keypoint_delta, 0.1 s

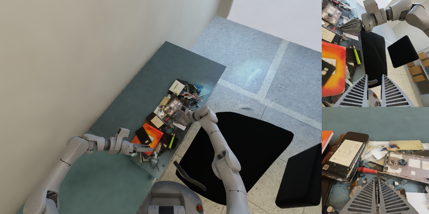R 71 1259 618, -53 80 29, 48 0 88, 5. L -84 1094 353, 83 55 10, 51 -67 -54, 31. Camera 1279, -1 87 50, 100 1 0

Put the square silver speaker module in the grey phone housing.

R500498499503500504499500496 L500500500503497497498503502
